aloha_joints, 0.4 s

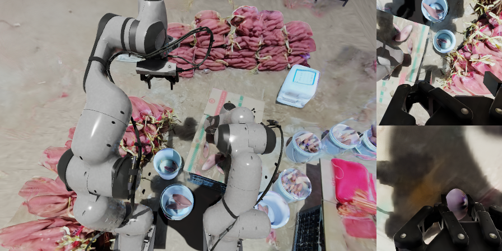R joints -2 36 0 -117 3 154 -31, 586 -241 331, 0 2 -100, -43 90 2, 38. L joints -4 -2 -10 -78 -2 71 -15, 473 99 918, -8 0 -100, 0 100 0, 89. Camera -106 -26 1547, 54 0 -84, 4 -100 2
[-0.069, -0.036, -0.175, -1.365, -0.026, 1.248, -0.268, 1.00, -0.028, 0.636, -0.003, -2.048, 0.046, 2.684, -0.538, 0.43]

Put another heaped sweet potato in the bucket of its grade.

[-0.069, -0.036, -0.175, -1.365, -0.026, 1.248, -0.268, 1.00, -0.002, 0.638, -0.022, -2.056, 0.042, 2.711, -0.506, 0.00]
